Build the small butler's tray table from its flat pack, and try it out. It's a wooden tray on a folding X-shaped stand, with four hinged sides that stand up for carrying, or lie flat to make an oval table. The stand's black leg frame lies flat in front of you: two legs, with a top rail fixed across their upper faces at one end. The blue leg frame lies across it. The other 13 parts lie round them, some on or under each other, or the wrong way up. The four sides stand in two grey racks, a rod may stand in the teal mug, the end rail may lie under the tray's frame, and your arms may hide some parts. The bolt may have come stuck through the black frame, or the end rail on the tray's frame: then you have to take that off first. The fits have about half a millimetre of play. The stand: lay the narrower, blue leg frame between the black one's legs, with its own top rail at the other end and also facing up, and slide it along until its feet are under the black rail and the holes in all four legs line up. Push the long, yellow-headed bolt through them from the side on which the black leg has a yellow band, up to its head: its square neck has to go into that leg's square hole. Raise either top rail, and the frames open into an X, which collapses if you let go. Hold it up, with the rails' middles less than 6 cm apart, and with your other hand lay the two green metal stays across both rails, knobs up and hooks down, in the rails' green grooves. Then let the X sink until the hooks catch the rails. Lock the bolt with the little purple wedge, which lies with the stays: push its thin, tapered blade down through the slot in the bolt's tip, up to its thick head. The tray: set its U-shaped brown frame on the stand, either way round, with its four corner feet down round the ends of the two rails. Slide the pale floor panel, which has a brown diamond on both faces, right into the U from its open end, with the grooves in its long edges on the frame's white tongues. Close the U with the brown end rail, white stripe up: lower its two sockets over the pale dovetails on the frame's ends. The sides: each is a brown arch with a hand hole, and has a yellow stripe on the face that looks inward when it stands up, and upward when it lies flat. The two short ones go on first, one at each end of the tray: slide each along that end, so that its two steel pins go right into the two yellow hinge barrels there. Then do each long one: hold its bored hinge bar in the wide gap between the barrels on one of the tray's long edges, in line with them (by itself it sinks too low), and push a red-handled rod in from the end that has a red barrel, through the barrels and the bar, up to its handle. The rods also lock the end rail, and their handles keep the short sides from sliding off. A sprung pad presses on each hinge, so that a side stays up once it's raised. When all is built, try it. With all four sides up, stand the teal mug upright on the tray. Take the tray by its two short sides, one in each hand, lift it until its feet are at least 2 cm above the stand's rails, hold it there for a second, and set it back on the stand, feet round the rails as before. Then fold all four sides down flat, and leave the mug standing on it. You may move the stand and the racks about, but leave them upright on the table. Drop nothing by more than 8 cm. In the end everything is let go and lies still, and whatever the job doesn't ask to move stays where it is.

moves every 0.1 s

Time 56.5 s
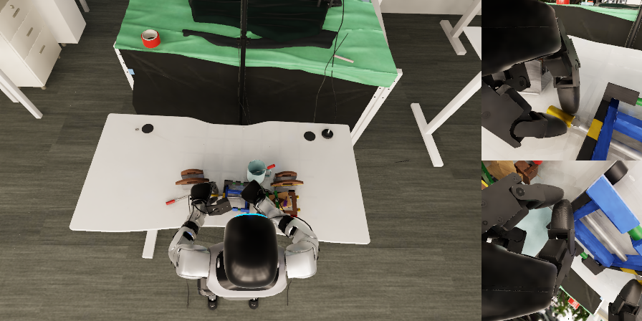C560 R525775364522591536413503548000e563732310 L481780367527593526494529404011e461733302

R500503497 L507501497
R500503497 L507501497
R500503497 L506501497
R500503497 L506501497
R500503497 L505501498
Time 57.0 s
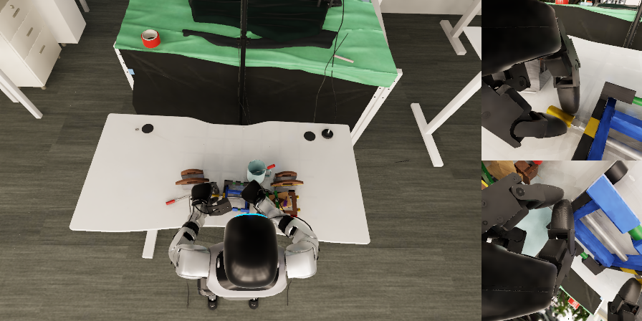C560 R524775364523591536413503548000e563732310 L482780367528592526494529405011e462734301

R500504497 L504501498
R500503497 L502501498
R501504497
R501504497
R501503497
R501504497
R500503497 L500500497496497500492
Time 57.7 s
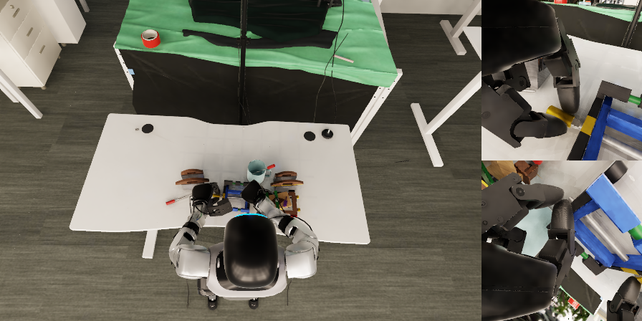C560 R524775364523591536413503548000e563732310 L483780366529592526493529404011e462734301

R500503497 L500500494494495500492
R501504497 L499500494494494500492
R501504497 L498500494493493500492
R500504497 L498500494491492500492
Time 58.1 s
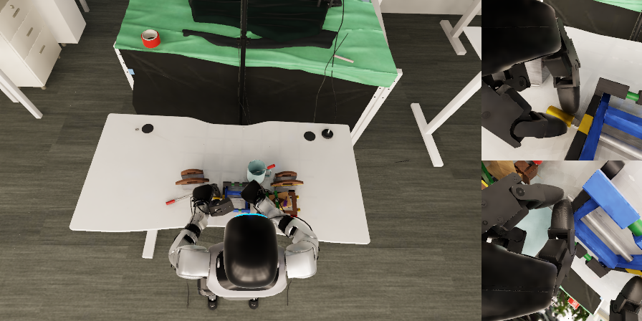C560 R524775364522591536412503548000e563732310 L483780363528594520499521402011e462734299

R501504497 L498500495492493500492
R501504497 L499500495489493500492
R501504497 L500501495485494500492
R501503497 L501501497488495500492
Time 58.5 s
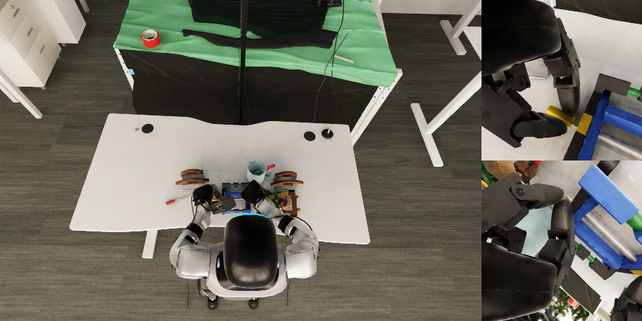C560 R524775364522591536412503548000e563732310 L483780361527596509505508400011e462735299

R501504497 L503501499494497500492
R501503497 L505500500
R501503497 L506500500
R501503497 L507500500
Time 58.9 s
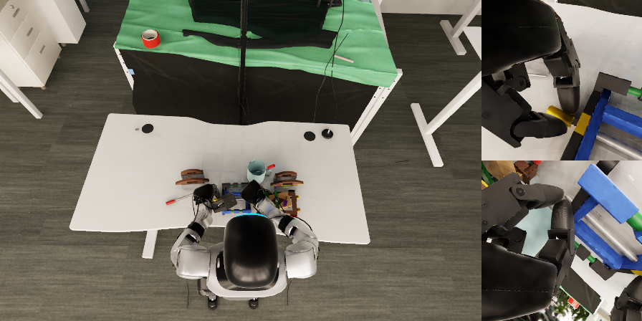C560 R524775364522591536412503548000e563732310 L484780361526596507507506400011e463735300

R500503497 L507500501
R500503497 L506500501
R500503497 L500500500
R500503497 L500500500500500500492
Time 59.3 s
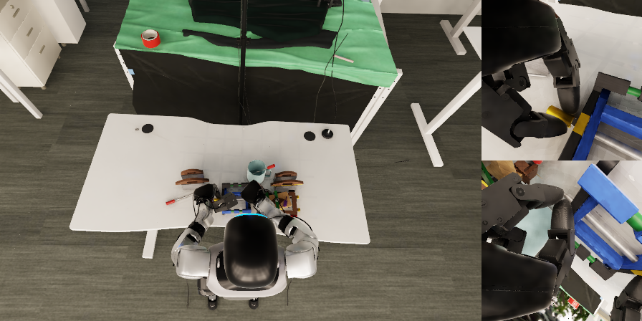C560 R524775364522591536412503548000e563732310 L484780361526596507507505400011e464735300

R500503497
R501503497
R501503497
R500503497 L502500500496500500492
R500503497 L502501500493500500492
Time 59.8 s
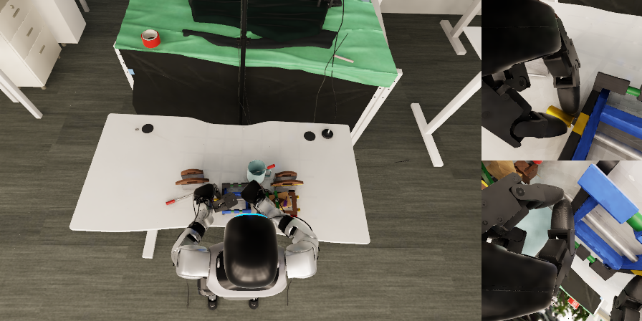C560 R524775364522591536412503548000e563732310 L484780361525597505507504400011e464735300

R500503497 L502501500492500499492
R500503497 L502501500494500499492
R501503497 L502500500500500499492
R501503497 L501500500505500500492
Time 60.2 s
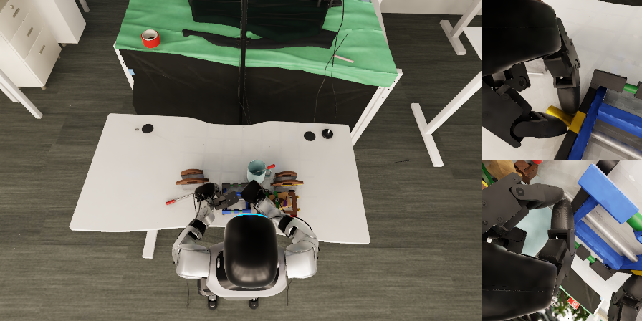C560 R524775364522591536412503548000e563732310 L485780361526597502507500400011e464734302

R500503497 L501500500508500500492
R500503497 L501500500509500500492
R500503497 L500500500510500500492
R500503497 L500500500510500501492
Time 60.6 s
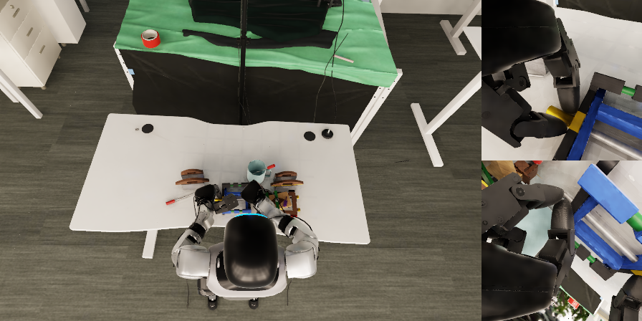C560 R524775364522591536412503548000e563732310 L485780361526596512507511401011e464735299

R500503497 L500500500505500501492
R501503497 L500500500499499501492
R501503497 L501501500494499500492
R500503497 L501501500491499500492
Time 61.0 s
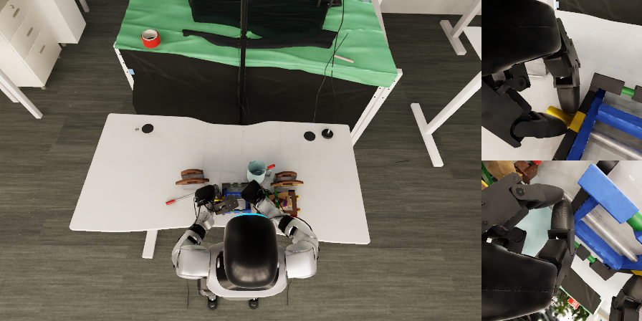C560 R524775364522591536412503548000e563732310 L485780361525596511507510401011e464735299

R500503497 L501501500494500500492
R500503497 L501501500497500500492
R500503497
R500503497
R501503497
R501503497
R500503497
R500503497
R499501498 L501500500499500500518
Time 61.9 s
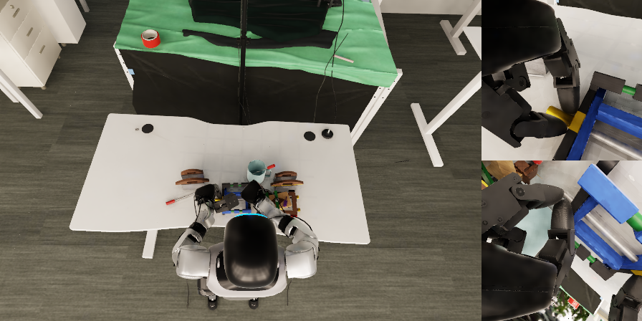C560 R524775364522591536412503548000e563732310 L485780361525596508507507400011e464735300

R498499499 L501500500500500500518
R498497500500499500500 L501500500500500500514
R497494501 L501500500500500500510
R496491501 L500495500500500500508
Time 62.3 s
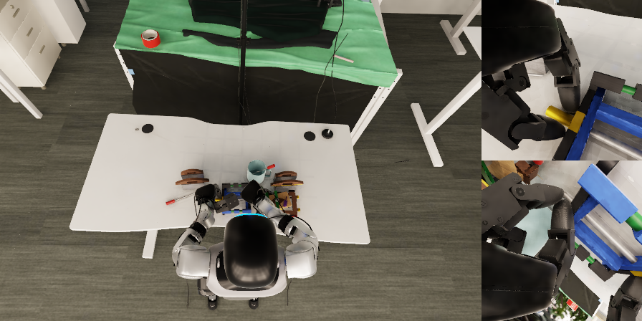C560 R524775363524591534412505548000e563732311 L485780361525597508507506400017e464735300

R495488501 L500489500500500500507
R497485503 L501484501501500499506
R498483504 L498483501501499500506
R498486505502500502500 L496490500500498501505
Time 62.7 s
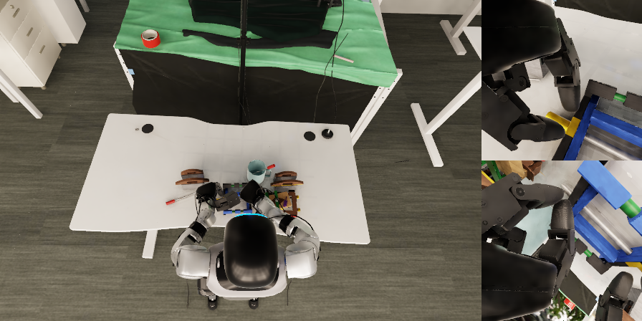C560 R524772362524591534412506547000e564731311 L487776361528596507506505400018e463735300

R498488505503500502500 L495495500501499502505
R499491506503501502500 L495499500501499502505
R499492506503501502500 L495499501501499502505
R500493506502501502500 L495499501501499502505
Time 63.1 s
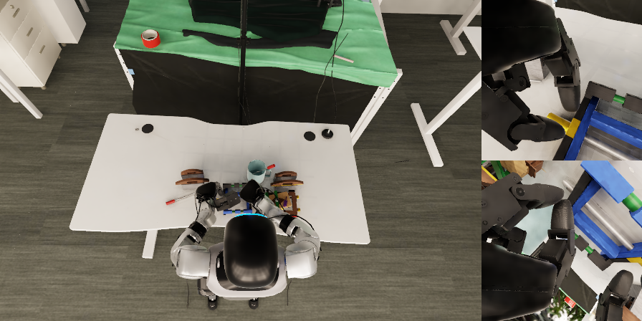C560 R523771363523591534412505547000e564731311 L487775361527596507507505400018e463735300

R499493505 L495499501501499502505
R499494504 L497499501501499501505
R499496503 L497500501501499501505
R500498502 L498500501500499500505
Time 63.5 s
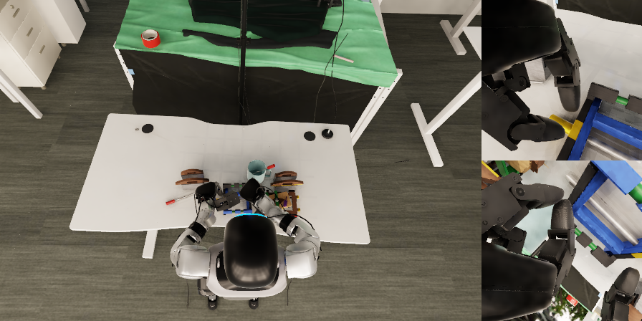C560 R523770364522591535412503547000e564731311 L486775361526596508507506400018e463735300

L498500501500500500505
L499500500500500500505
L500500500500500500505
L501500500500500500505
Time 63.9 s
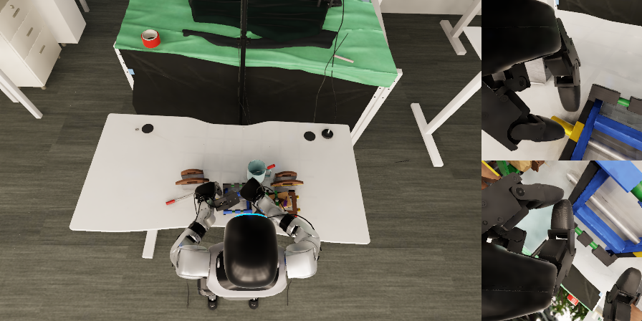C560 R523770364522591536412503547000e565731311 L486775361526596508507506400018e462735299

L500500500500500500505
R503490490498501502528 L501493496502501497507
R507479480495501503528 L501486491504501495507
R507473474493501505524 L501480490506502493507
R507471472490501508516 L502479488508502491506
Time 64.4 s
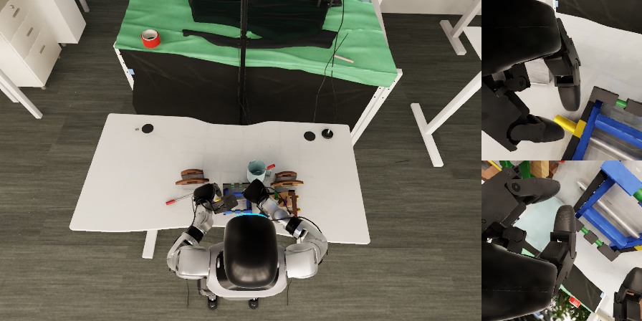C560 R526764358520593530413503549017e571729308 L485771358530595512506510401020e460735295

R510473470487502510511 L502480486509503489506
R507481480490502507508 L504486491507502492505
R507488486489502508507 L504489492508502492505
R511494489486503509506 L503494488508502490505
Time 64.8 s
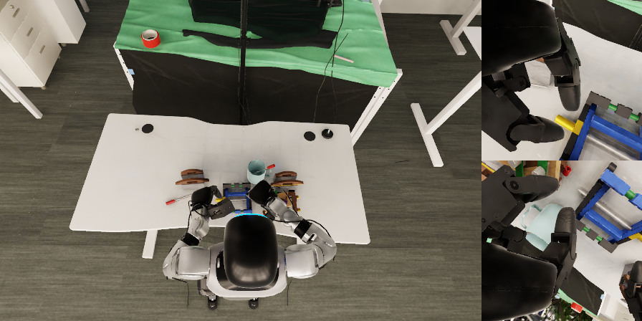C560 R530757352512598517414501551022e577727304 L486768354539590519506518402020e458735288

R517497489483503512505 L503497483509504488505
R517499490482503513505 L503496484510504488505
R517501496482503513505 L504500484510504487505
R518501502482504512505 L503505483510503487505
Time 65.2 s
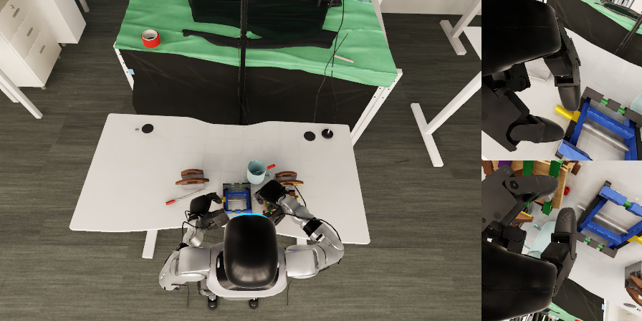C560 R536757350499600497416500554022e581724303 L487768349551582527504529404020e456735281

R514501509485503510505 L502507486508502489505
R511500512489503507500 L501506490505501492505
R508501512492502505500 L500506493503501495505
R506502509494501504500 L500506493502500496505
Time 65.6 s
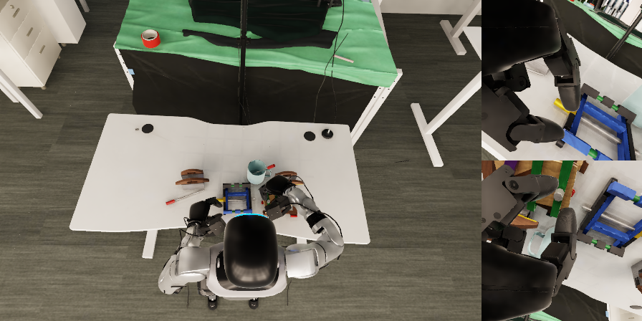C560 R540757354490598486418500557022e581722306 L487770346557576532505536407020e456734279

R505501508495501503500 L500506493501500496505
R505501507495501503500 L501505493500500496505
R504501507495501503500 L502505493500501496505
R504501507495501503500 L502505493500501496505
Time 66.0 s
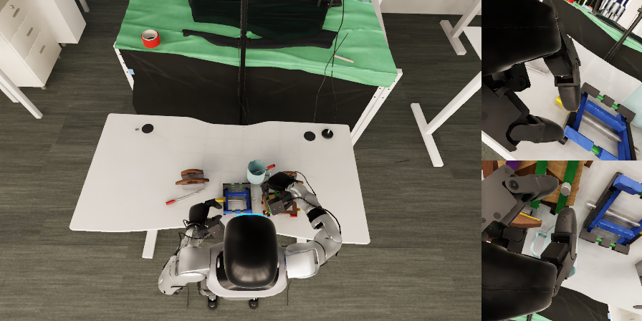C560 R541757358487597481418500557022e579721309 L487771345559574533505538408020e456734278

R503501505496501502500 L502505494500500496505
R502501502 L501503495499500497505
L501502496499500498505
L501502496498500498505
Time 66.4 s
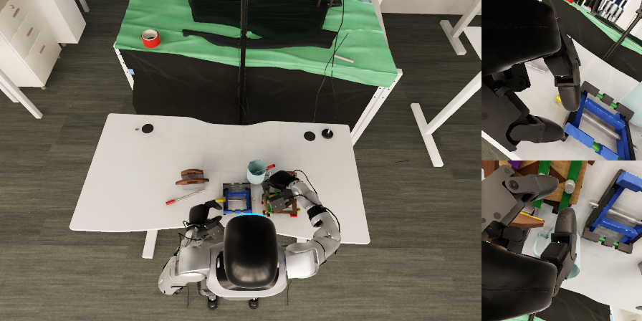C560 R542757359486597479419501558022e579721310 L487772344560572534505539408020e457735278

L501502497498500498505
L501502497498499498505
L501502497499500499505
L500501498499500499505
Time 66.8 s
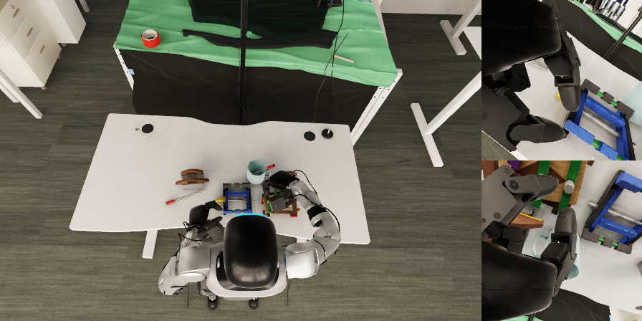C560 R542757359486597479419501558022e579721311 L487772344561572533506537407020e457734278

L500500499500500500505
L500500500500500500505
L500500500500500500505
L500500500500500500505
L500500500500500500505
R499505499 L505503502500500500505
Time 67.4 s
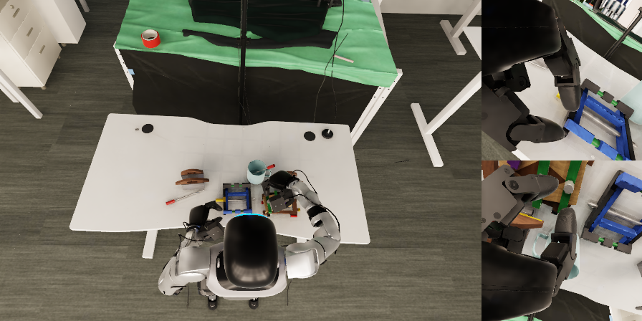C560 R542757358486597478419501558022e579721311 L488773343562572533506537407020e457735278

R498510498 L508506504500500500505
R499509498 L508506504500500500505
R500511497 L507507504500500501505
R500511497 L507506504500500501505
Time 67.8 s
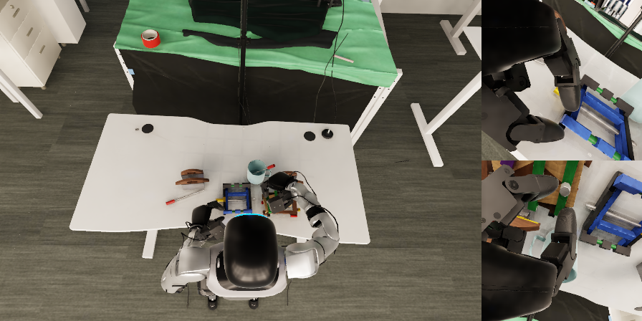C560 R541760358485597479418500558022e578722311 L490775345562571533508536407021e458736280

R500511497 L508506504500501501505
R500511497 L506506503500501501505
R500511497499499500500 L506506503501501501505
R499511496 L507506503501501500505
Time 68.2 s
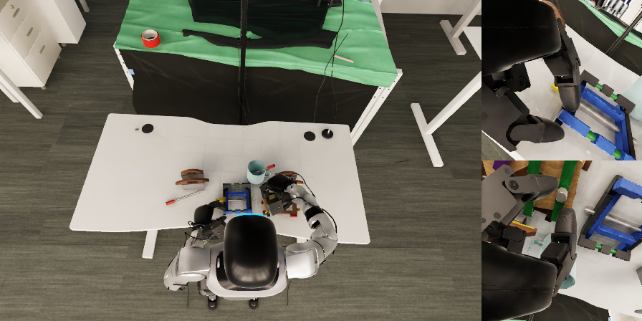C560 R541763357485596478418501558022e577723311 L492777346562572533508536407021e460736281

R500509497 L506505502501501500505
R500505499 L504503501501501501505
R501504498 L503500501501501501505
R501502499 L503500501500501501505
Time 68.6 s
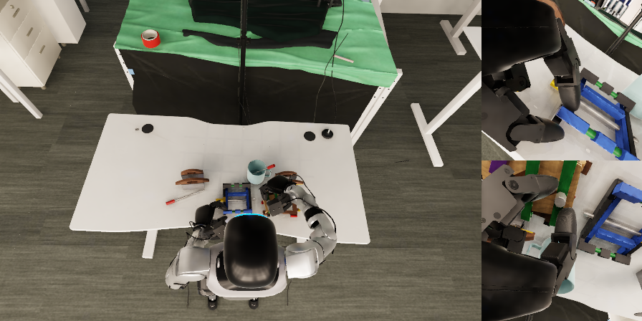C560 R541764357485596478418501557023e576723311 L492778346562571533508537407021e461737282

L503500501500501500505
L503499500500501500505
L502499500501501500505
L501499500501501500505
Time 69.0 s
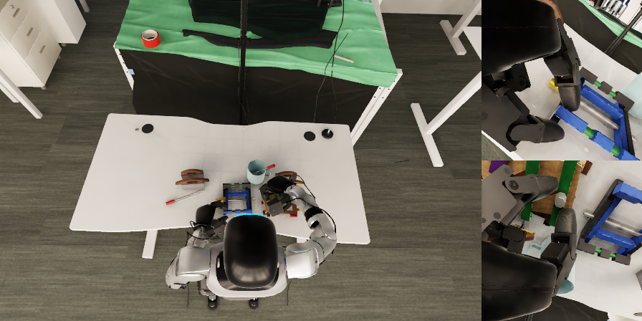C560 R541765357485596478418501557023e576723311 L493778346562571533507537407021e461737283

L501500500500501500505
L500500501500500500505
L500500500500500500505
L500500500500500500505
L500500500500500500505
R500500500500500500476 L500500500500500500477
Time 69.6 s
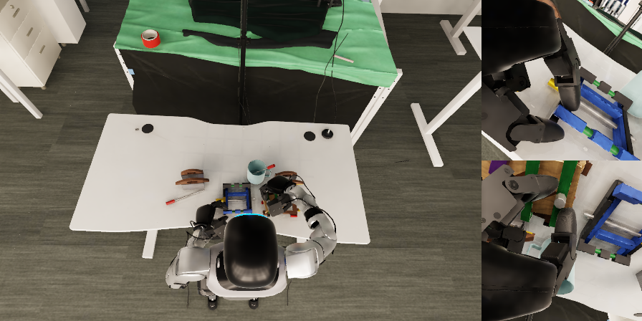C560 R541765357486596478418501557020e576723311 L493777346562571533507537407019e461737283

R500500500500500500476 L499500500500500500477
R500500500500500500484 L499500500500500500485
R500500500500500500494 L499501500500500500491
R500500500500500500494 L500501500500500500491
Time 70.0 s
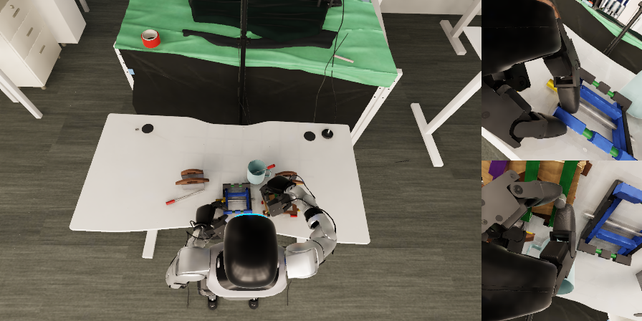C560 R541765357486596478418501557010e576723311 L493777346562571533507537407012e461737283

R500500500500500500494 L500501500499500500491
L500501500
hold
hold
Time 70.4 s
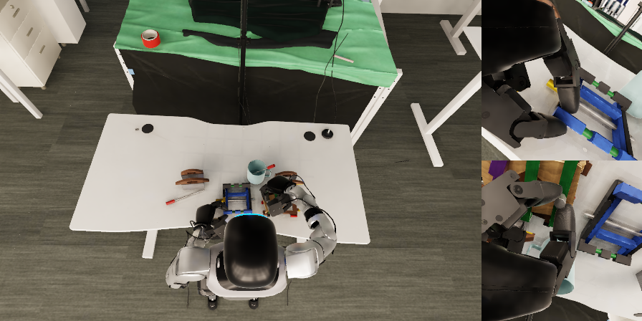C560 R541765357486596478418501557010e576723311 L493777346562571533506537407012e461737283

hold
R500500500500496500494
R500500500500493500494
R500500500500490500494
R499500499500490500494
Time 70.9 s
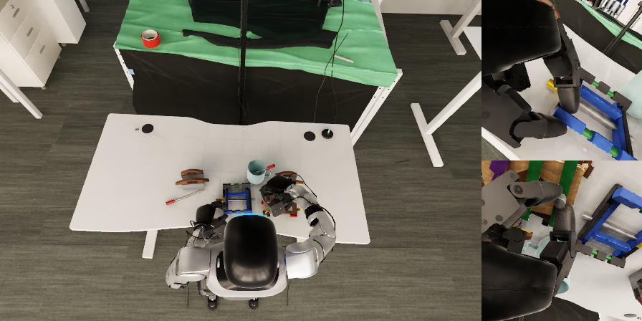C560 R541765357488596477414501550010e576722312 L493777347562571533506537407012e461737283

R499500499500493500494
R499500499500496500494
R499496500
R499493500
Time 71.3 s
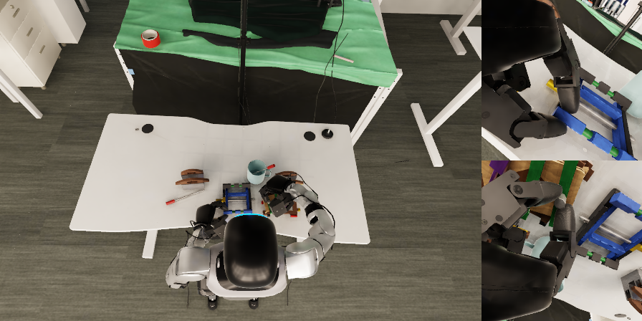C560 R541765357489596476411501546010e575722314 L493777347562571533506537407012e461737283

R499490501
R499488502
R500491502
R499494502
